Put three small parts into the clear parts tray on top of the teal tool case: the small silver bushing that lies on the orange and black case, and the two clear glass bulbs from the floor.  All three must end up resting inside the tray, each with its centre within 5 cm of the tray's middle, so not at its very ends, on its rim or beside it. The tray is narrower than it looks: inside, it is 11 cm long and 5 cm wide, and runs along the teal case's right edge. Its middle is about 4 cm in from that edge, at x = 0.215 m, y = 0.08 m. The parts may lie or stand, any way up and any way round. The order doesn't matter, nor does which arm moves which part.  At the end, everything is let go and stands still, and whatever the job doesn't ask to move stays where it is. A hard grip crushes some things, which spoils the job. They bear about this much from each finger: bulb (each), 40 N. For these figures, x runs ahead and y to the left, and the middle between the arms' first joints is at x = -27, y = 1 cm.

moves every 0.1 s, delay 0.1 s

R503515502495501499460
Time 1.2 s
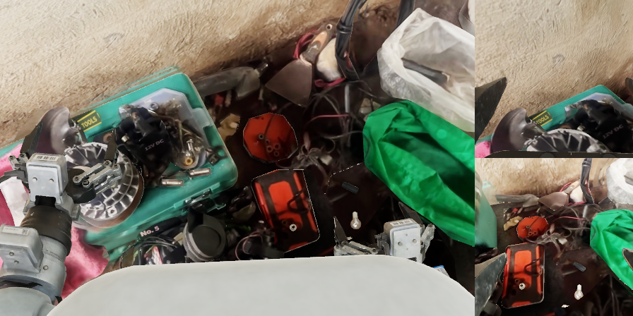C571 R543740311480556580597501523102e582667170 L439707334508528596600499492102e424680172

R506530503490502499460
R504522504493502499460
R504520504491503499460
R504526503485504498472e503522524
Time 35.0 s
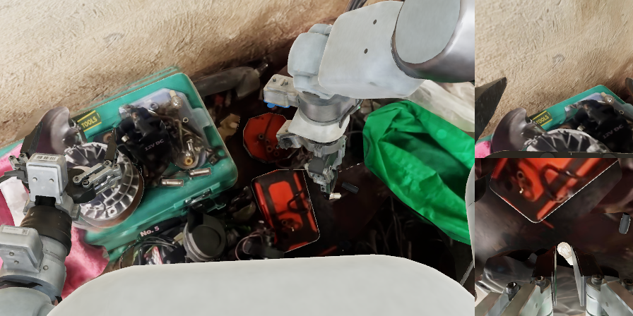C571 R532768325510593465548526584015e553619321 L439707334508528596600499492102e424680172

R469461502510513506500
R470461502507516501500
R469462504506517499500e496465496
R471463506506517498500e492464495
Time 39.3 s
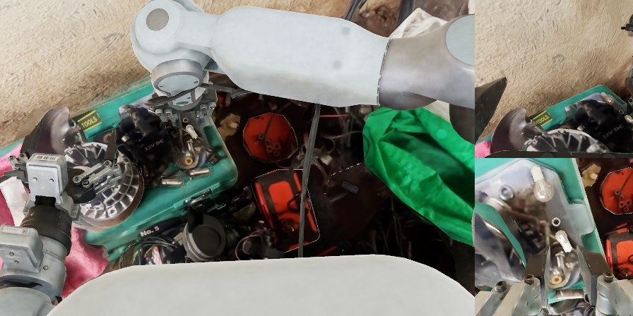C571 R475737343500600503599500514026e561642316 L439707334508528596600499492102e424680172

R516460488
R520465484e529486498
R513480489
R502492495
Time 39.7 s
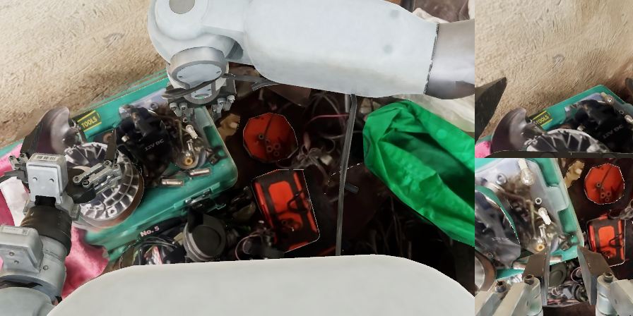C571 R482725339500600503599500514026e569637317 L439707334508528596600499492102e424680172

R498498498
hold
hold
hold
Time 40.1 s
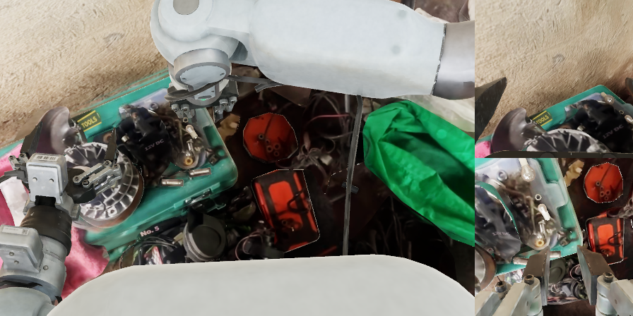C571 R482724338499600503599500515026e570636317 L439707334508528596600499492102e424680172

hold
hold
hold
hold
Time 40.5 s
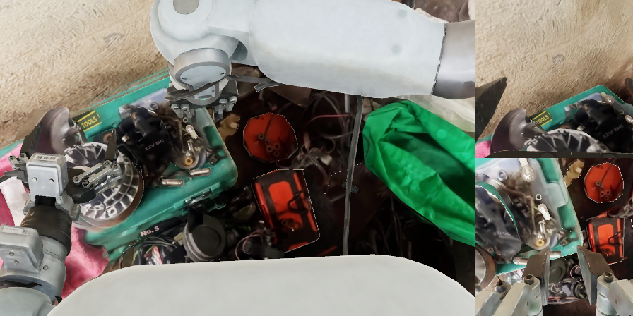C571 R482724339499600503599500515026e570636317 L439707334508528596600499492102e424680172

hold
hold
hold
hold
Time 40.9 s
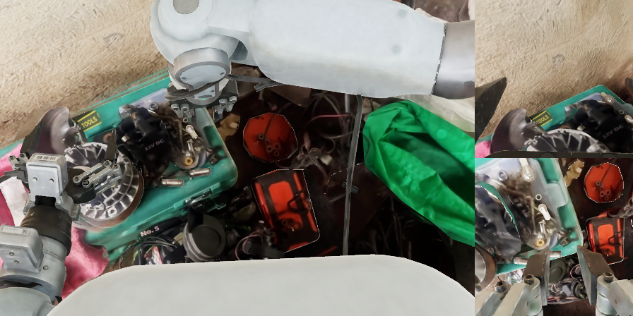C571 R482724339499600503599500515026e570636317 L439707334508528596600499492102e424680172

hold
hold
hold
hold
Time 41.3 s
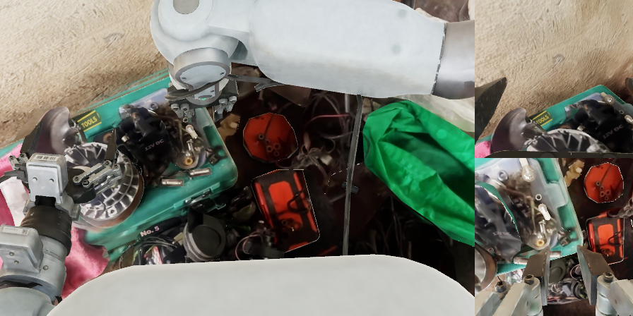C571 R482724339499600503599500515026e570636317 L439707334508528596600499492102e424680172

done
